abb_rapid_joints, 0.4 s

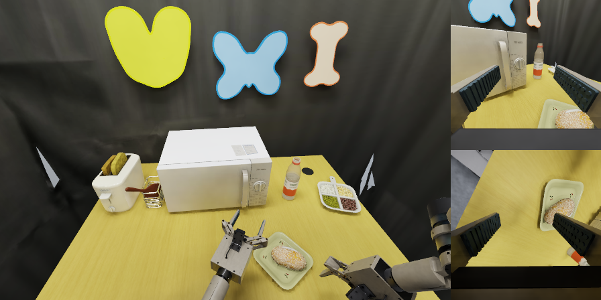R joints 31 98 83 118 -57 -26 -67, 289 -275 91, 26 22 -94, 72 60 34, 76. L joints -83 -114 163 -68 102 48 -89, 454 -68 174, 90 -44 -2, -44 -90 0, 76. Base. Head 0 34. Camera 71 3 684, 83 1 -56, 0 -100 -2
T_ROB_R: MoveAbsJ [31.0,98.4,83.3,118.4,-57.2,-25.6,-66.7], vmax, fine, tool0;
T_ROB_R: g_MoveTo 75.5;
T_ROB_L: MoveAbsJ [-83.2,-114.5,162.8,-68.3,102.0,47.7,-89.0], vmax, fine, tool0;
T_ROB_L: g_MoveTo 75.6;
Set_base [0.0,0.0,0.0];
Set_head [0.0,33.6];

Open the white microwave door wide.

Set_base [17.9,10.0,-0.1];
Set_head [0.0,33.7];
